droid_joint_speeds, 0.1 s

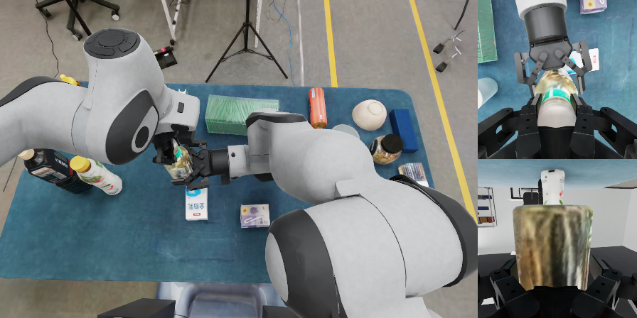R joints 10 38 5 -118 94 93 -21, 470 135 157, -17 99 3, -99 -17 0, 83. L joints 12 -7 -28 -131 -5 125 33, 476 113 259, -2 -1 -100, -100 1 2, 36. Camera 230 -57 839, 37 1 -93, 6 -100 1

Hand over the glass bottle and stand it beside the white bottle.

[-0.15, -0.09, -0.12, -0.09, -0.18, -0.15, 0.02, 0.00, 0.00, -0.01, 0.01, 0.00, -0.01, 0.00, 0.01, 1.00]
